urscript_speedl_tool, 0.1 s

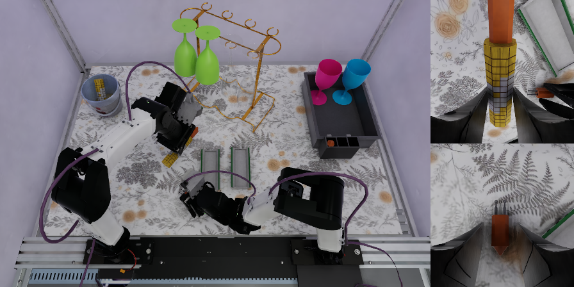R -94 923 342, -71 43 57, 63 1 78, 40. L -128 839 471, 24 94 24, 80 -5 -59, 30. Camera 945, -1 86 50, 100 1 0

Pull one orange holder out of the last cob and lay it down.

speedl(in_tool([0.030, -0.001, -0.024, 0.00, 0.00, 0.00]), a=5) # right
rq_move(141) # right
speedl(in_tool([-0.001, -0.003, -0.004, -0.28, 0.00, 0.65]), a=5) # left
rq_move(212) # left
